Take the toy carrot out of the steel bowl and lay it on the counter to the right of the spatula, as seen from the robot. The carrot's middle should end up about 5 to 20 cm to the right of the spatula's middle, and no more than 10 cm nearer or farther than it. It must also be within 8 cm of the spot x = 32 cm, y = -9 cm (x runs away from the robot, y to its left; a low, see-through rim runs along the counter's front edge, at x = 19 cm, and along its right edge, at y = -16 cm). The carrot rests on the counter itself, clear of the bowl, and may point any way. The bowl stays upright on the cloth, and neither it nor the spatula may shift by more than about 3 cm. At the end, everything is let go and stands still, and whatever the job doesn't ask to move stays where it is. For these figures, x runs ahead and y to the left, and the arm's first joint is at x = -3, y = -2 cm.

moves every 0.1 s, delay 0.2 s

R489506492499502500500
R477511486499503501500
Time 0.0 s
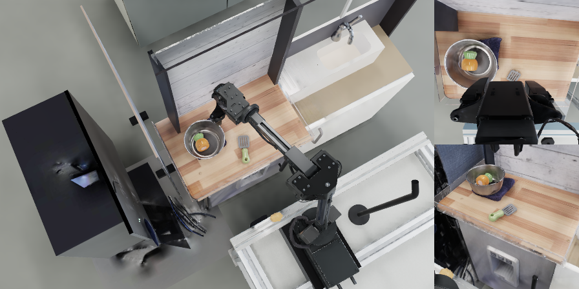C574 R501753346502600505415504447051

R475511484499502501500
R472516482499500501500
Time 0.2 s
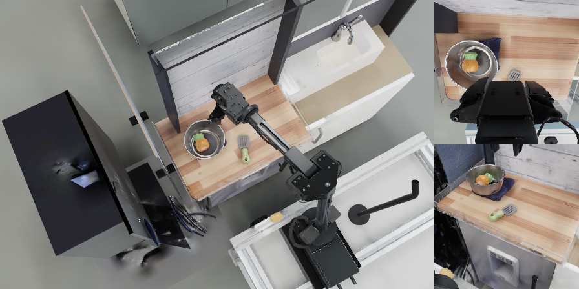C574 R500754345502600505413504451051

R474519483498501501500
R477518484
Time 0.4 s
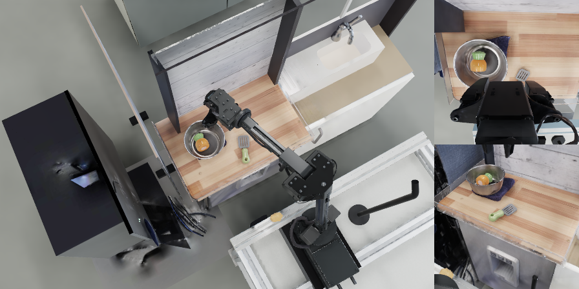C574 R496756342502600504412504453051

R484512490499500501500
R488512493
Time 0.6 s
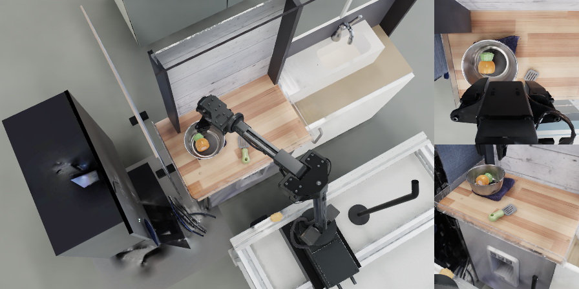C574 R492759339502600503411504454051

R491515494499501501500
R492515494
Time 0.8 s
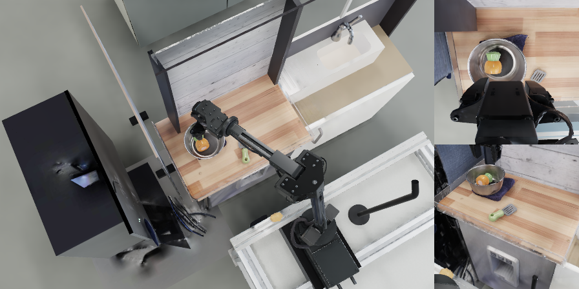C574 R489761338502600503411503454051

R493513495498501500500
R493511495
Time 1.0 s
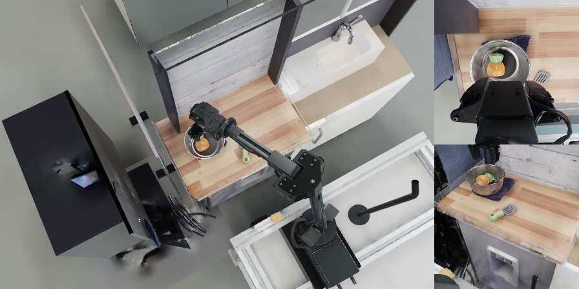C574 R488763337501600503411503455051

R494509496
R493508497500500502500
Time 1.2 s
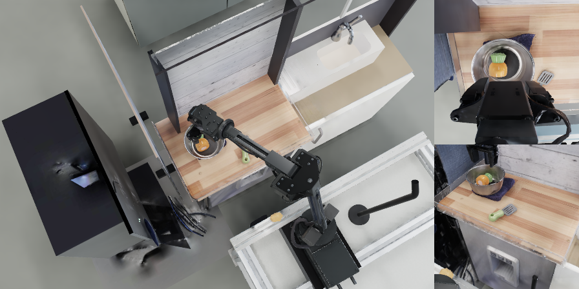C574 R487765336502600502410503456051

R493508496499501502500
R495509496
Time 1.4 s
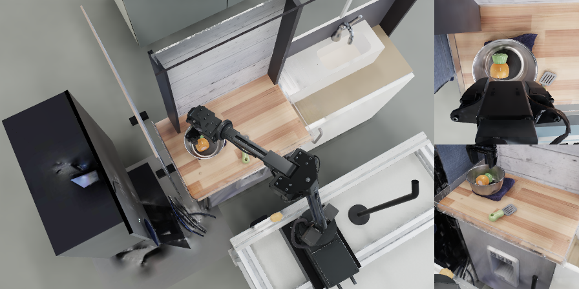C574 R486766336502600502410502456051

R496507497
R497505498
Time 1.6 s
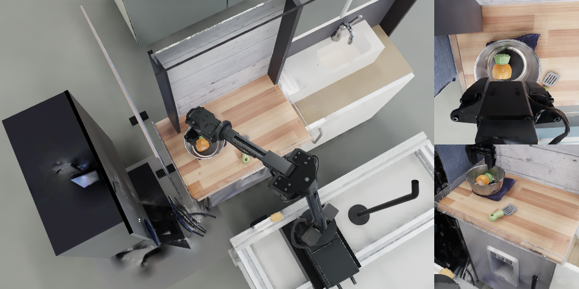C574 R485767335501600501410501457051

R498503498
R498503498
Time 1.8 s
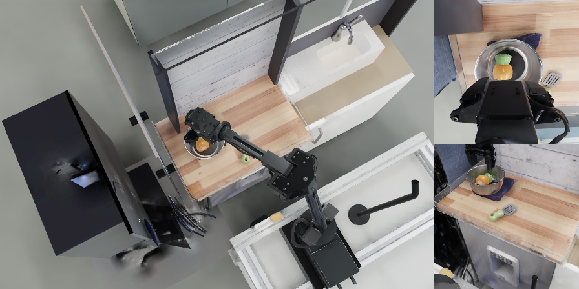C574 R485768335501600501410502457051

R498502498
R498502499
R498502499
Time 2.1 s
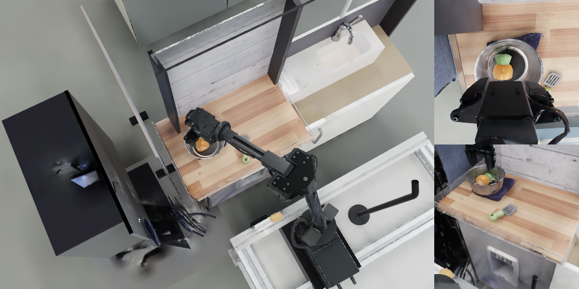C574 R485768335501600501410501457051

hold
hold
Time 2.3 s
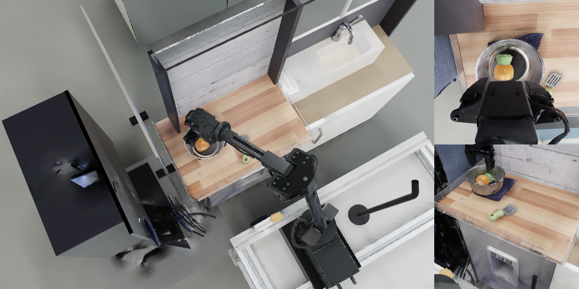C574 R484769335501600501410501457051

hold
hold
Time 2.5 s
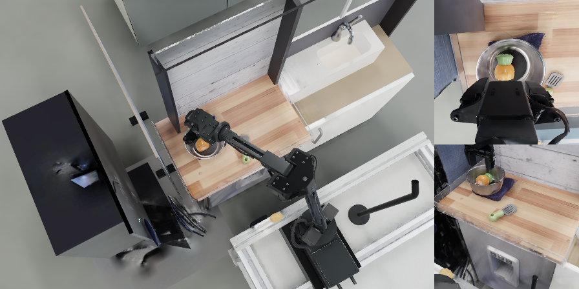C574 R484769335501600500410501457051

hold
R501511500
R500520501501501500500
R501526500
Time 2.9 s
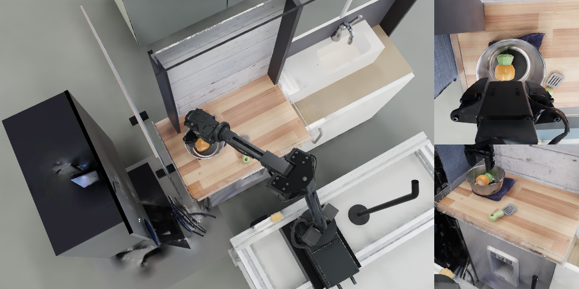C574 R484769335500600501410500457051

R501526499
R501522499
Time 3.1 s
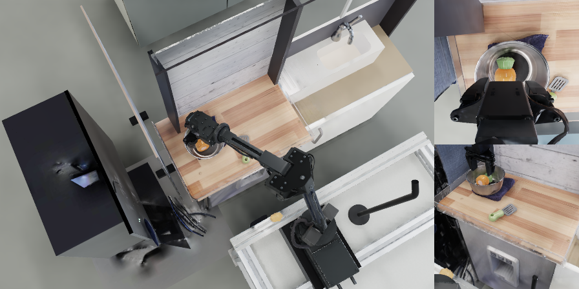C574 R484774335500600501410500457051

R501516499
R501511500
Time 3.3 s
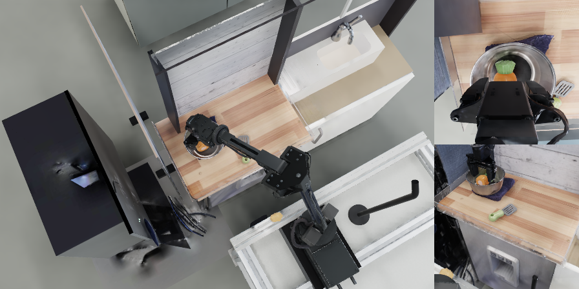C574 R484779335500600501410500457051

R500507500
R501505500500501499472
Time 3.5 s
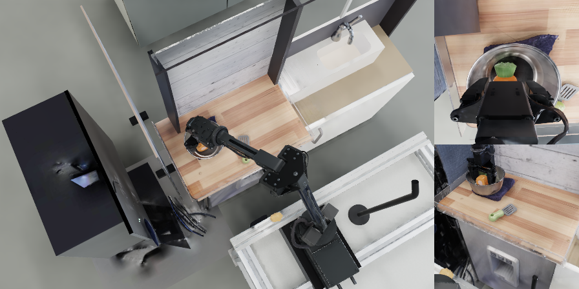C574 R484782335500600501410501457051

R501502500500501500472
R500501499500500500484
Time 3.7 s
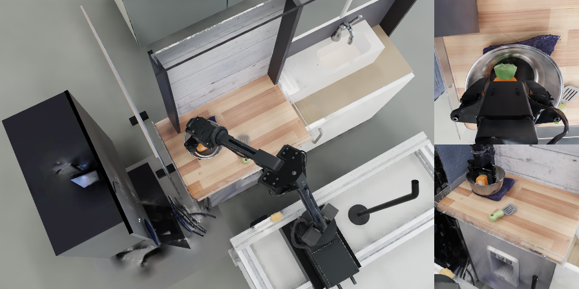C574 R484783335500600501409501458045

R500500500500500500489
R500500500500500500490
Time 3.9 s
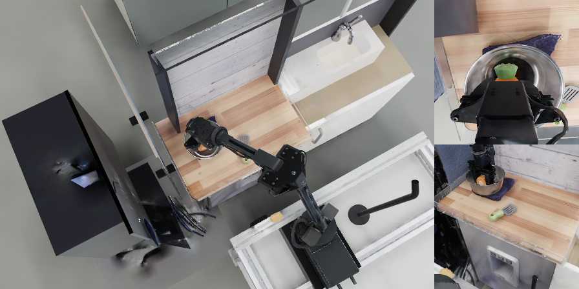C574 R484783335500600501409501458035

R501500500500500499490
R500493500
R500487500
R500474500
R500463500
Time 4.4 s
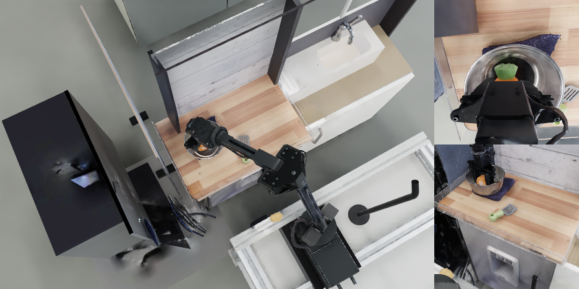C574 R484783335501600500409501458034

R502455504
R506453507502500503490
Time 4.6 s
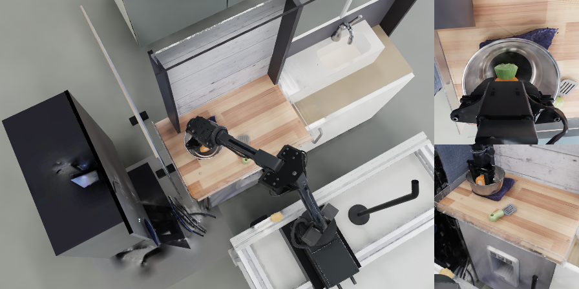C574 R485780334504600498409503458034

R505469506
R502485504
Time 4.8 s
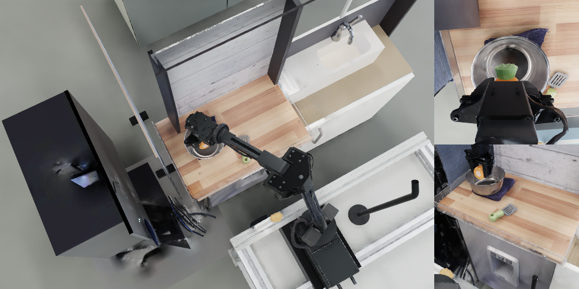C574 R485772333503600498409502458034

R503494504
R503495504
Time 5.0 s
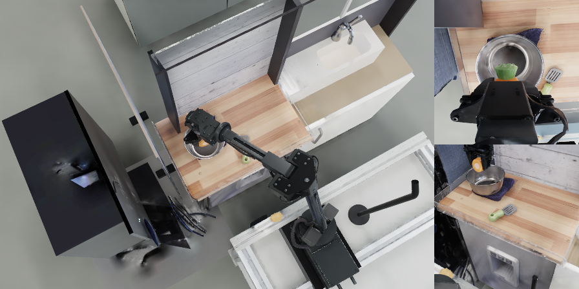C574 R485767334502600499409501459034

R502495503
R503495504
R502496503
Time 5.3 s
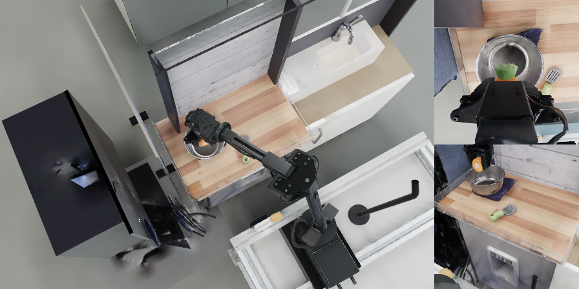C574 R485767334502600499409501458034

R501497503
R500498501
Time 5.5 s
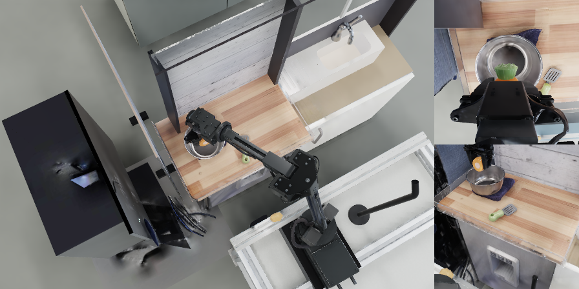C574 R486767334502600500409501458034

hold
hold
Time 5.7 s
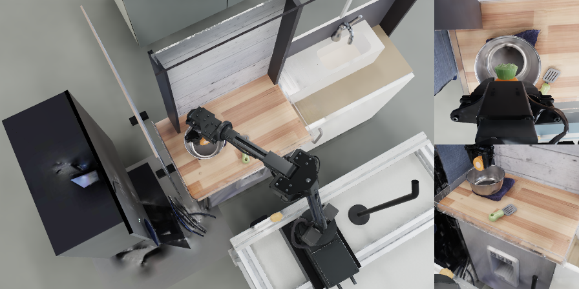C574 R486766334501600500409501459034

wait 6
R514499506
R528498512
R536497516
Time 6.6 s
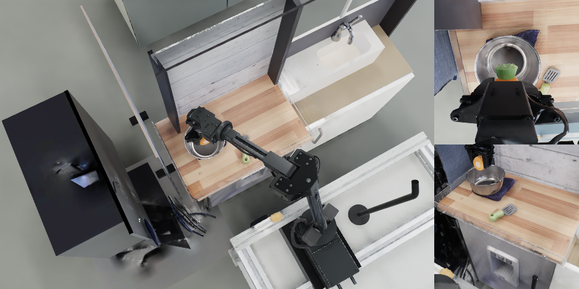C574 R486766335501600500409501458034

R537499517
R536499516
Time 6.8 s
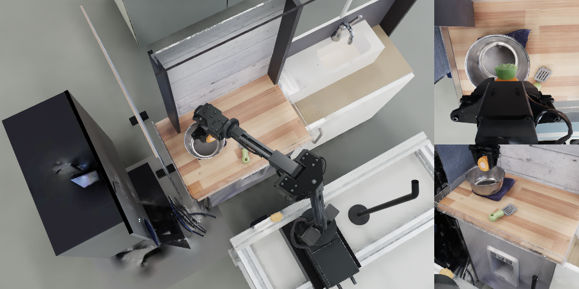C574 R492765337502600499410502456034

R536500515
R536501515
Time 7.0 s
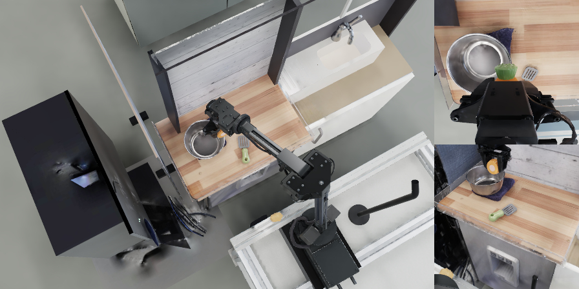C574 R499765340502600499410502457034

R536503515
R535504515
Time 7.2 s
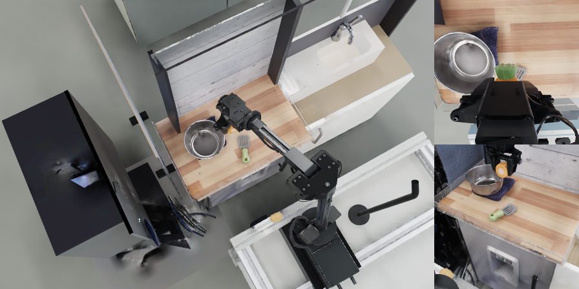C574 R506765343502600499410502456034

R535506515
R535509515
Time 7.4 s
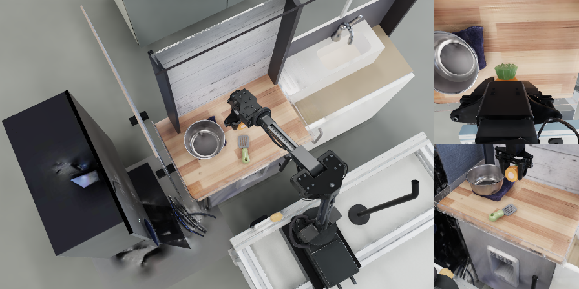C574 R513765346502600499410502456034

R535510514
R534515513
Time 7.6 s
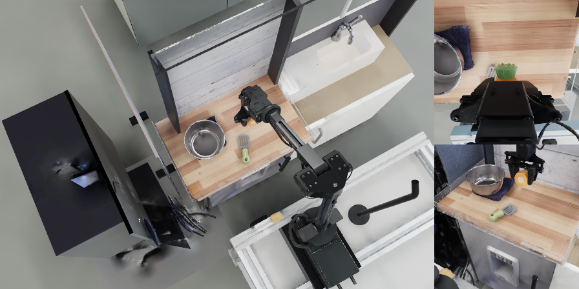C574 R519766349502600499410501456034

R532520511
R531522510
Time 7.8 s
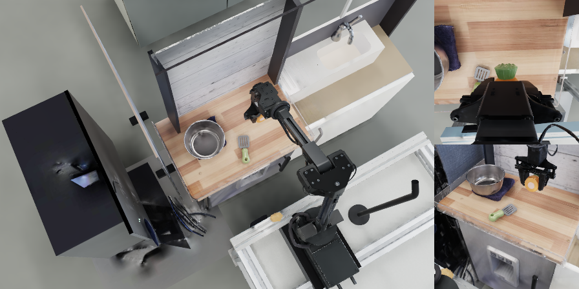C574 R525767352501600500410501456034

R524530508
R517537505
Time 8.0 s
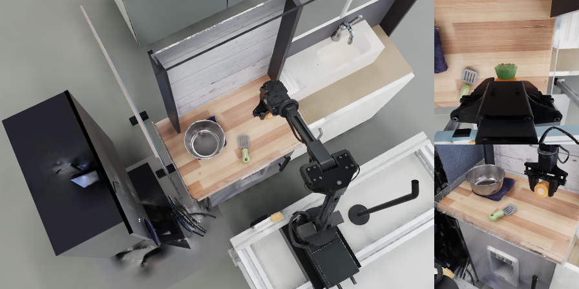C574 R531770354501600502410501456034

R512539501
R508531499
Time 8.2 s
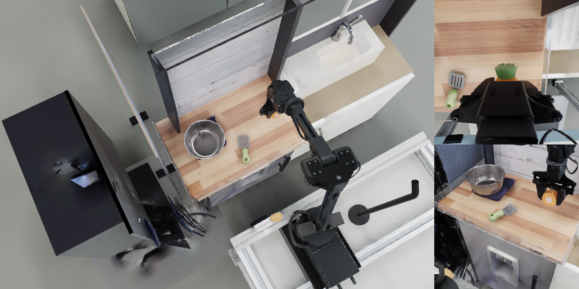C574 R535775357501600502410502457034

R503524497
R501517498
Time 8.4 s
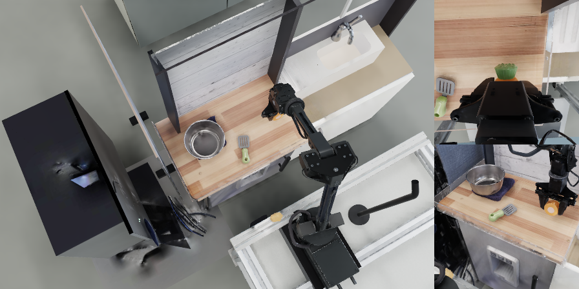C574 R537781357501600502410501457034

R500513497
R500510497499500500518
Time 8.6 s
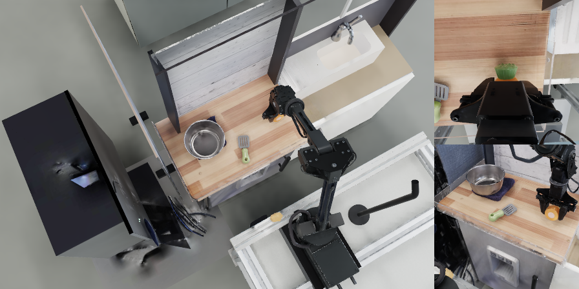C574 R538785357501600501409501458034

R500507497499500500518
R500506497499500500512
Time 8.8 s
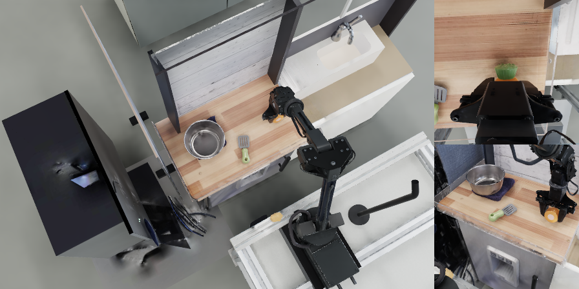C574 R538786357501600501409501458037

R500505498
R500498498
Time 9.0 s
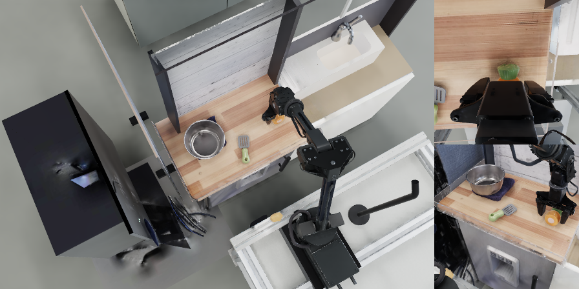C574 R538786357501600501409501458049

R500492498
R500475499
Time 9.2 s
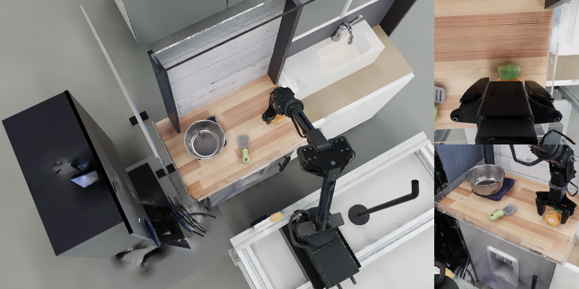C574 R538786357501600502410501457050

R500461499
R499447502
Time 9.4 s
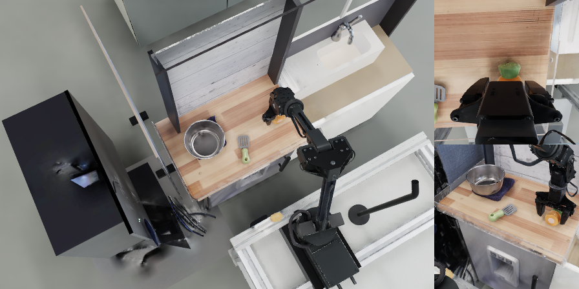C574 R538786356502600499410501457050

R499442503
R500463503
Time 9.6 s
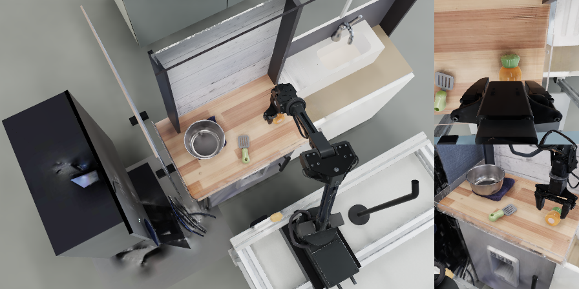C574 R538777355502600497410500457050

R500487502
R501498500
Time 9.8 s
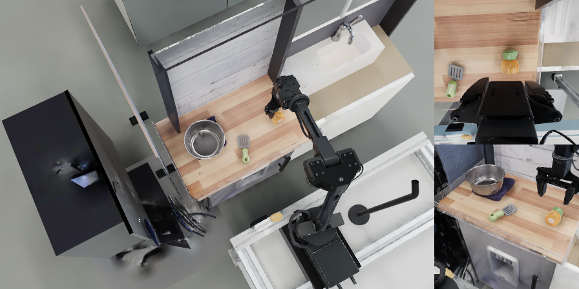C574 R538767356501600498410500457050

hold
hold
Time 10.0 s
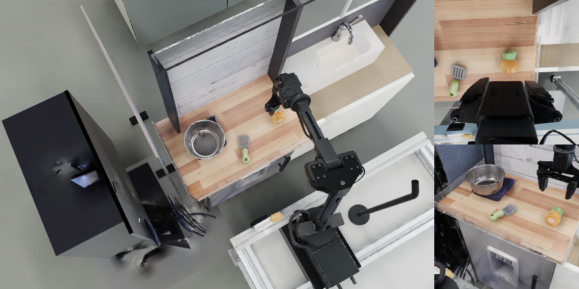C574 R537766356501600500410500457050

hold
hold
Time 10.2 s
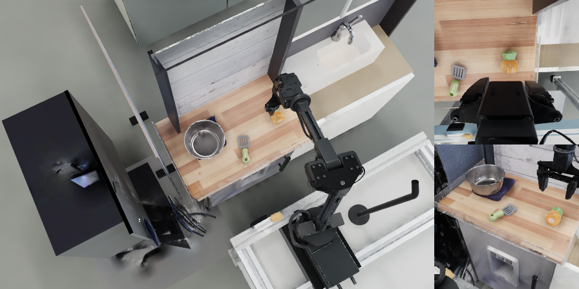C574 R537766356501600500410500457050

hold
hold
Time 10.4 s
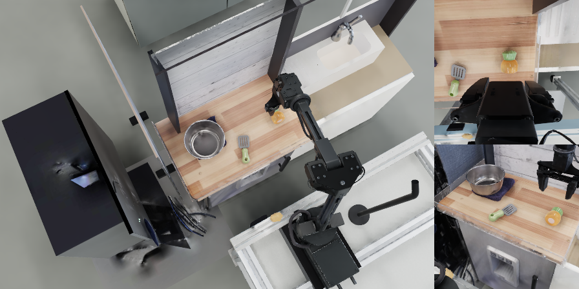C574 R537766356501600500410500457050

hold
hold
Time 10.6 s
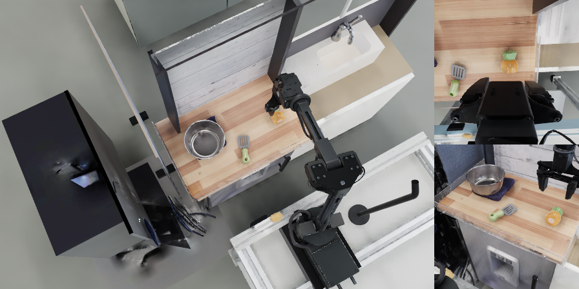C574 R538766356501600500410500457050

hold
hold
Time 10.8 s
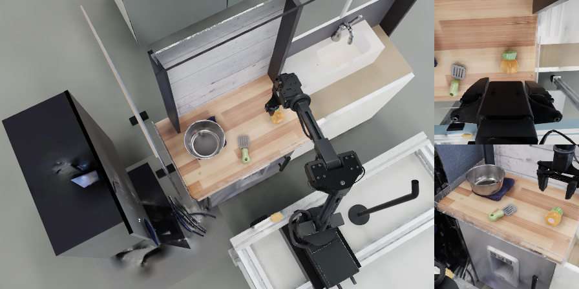C574 R538766356501600500410500457050

hold
hold
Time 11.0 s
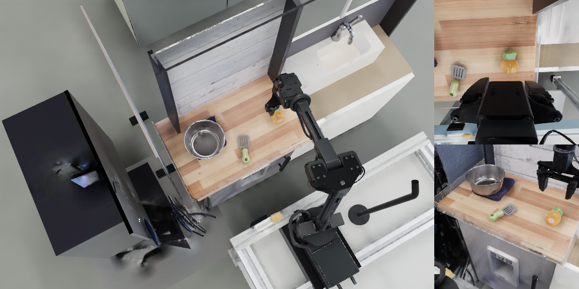C574 R538766356501600500410500457050

done
